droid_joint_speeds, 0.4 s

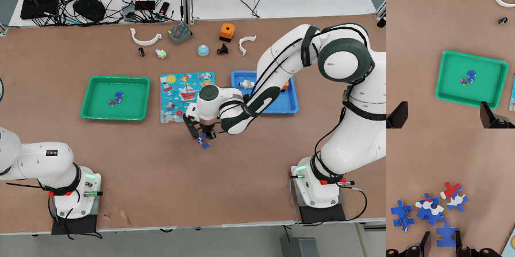R joints 19 33 42 -130 -40 149 -22, 215 -60 17, -2 0 -100, 91 41 -2, 34. L joints 3 -3 -9 -91 2 87 -12, 530 491 506, 0 4 -100, 10 -99 -4, 90. Camera -233 9 1076, 41 0 -91, -4 -100 -1

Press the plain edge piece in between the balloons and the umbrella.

[0.01, 0.00, -0.01, 0.00, 0.00, 0.01, 0.00, 0.62, 0.00, 0.00, 0.00, 0.00, 0.00, 0.00, 0.00, 0.00]
